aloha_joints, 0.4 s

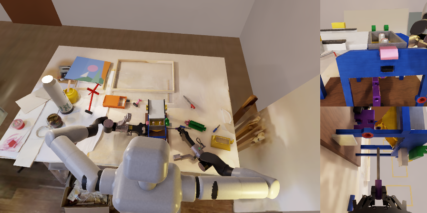R joints 35 80 -86 -122 -31 14 -37, 389 -151 71, 79 61 0, 0 0 100, 12. L joints -85 54 124 -93 -72 -26 -35, 394 45 23, 10 -96 -26, -100 -10 -1, 14. Camera -195 -36 1152, 57 1 -82, 6 -100 3
[-1.480, 0.942, 2.171, -1.625, -1.261, -0.455, -0.606, 0.20, 0.610, 1.389, -1.506, -2.134, -0.535, 0.245, -0.641, 0.18]

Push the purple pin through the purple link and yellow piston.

[-1.481, 0.953, 2.175, -1.649, -1.249, -0.454, -0.592, 0.00, 0.610, 1.389, -1.506, -2.134, -0.535, 0.245, -0.641, 0.01]
